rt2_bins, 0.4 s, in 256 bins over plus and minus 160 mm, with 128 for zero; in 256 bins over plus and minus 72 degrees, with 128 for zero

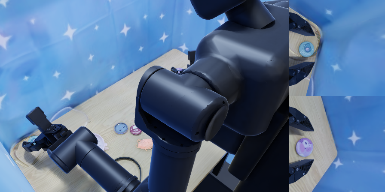R 401 -362 38, 78 -47 -41, -51 -86 0, 77. L 533 387 43, 81 23 -54, 28 -96 0, 71. Camera -144 467 831, 49 -50 -72, -71 -71 1

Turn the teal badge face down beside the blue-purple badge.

0 128 127 128 128 128 128 69 128 127 127 128 128 128 89
